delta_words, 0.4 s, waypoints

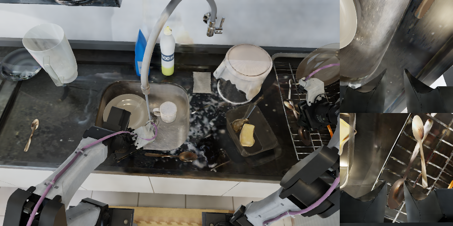R 463 693 349, -17 83 54, 88 -12 46, 25. L -161 796 271, 22 94 25, 41 14 -90, 24. Camera 849, 1 88 48, 100 -1 0

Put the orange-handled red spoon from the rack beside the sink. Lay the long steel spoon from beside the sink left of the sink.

R right 158 down 61 away 18 tipnear 3 cw 24 tipleft 4 open 1 L right 151 up 4 tipnear 1 cw 24 tipright 4 open 1
